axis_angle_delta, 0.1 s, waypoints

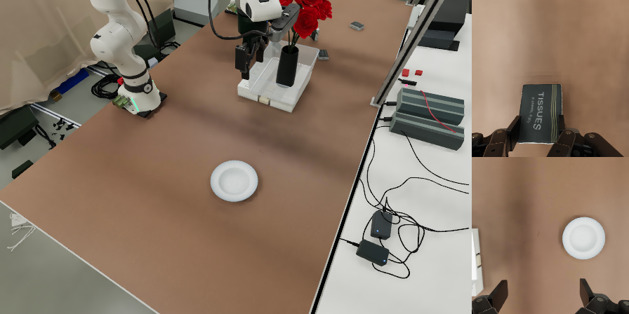R 586 -579 426, 3 -1 -100, 0 -100 1, 88. L 354 179 63, -4 5 -100, 14 -99 -5, 48. Camera 855 -1141 872, -30 50 -81, 87 49 -2

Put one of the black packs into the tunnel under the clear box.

left position: 4.1 -1.2 -0.5; rotation: -0.43 -0.06 -0.90 26.6; gripper: 4.9
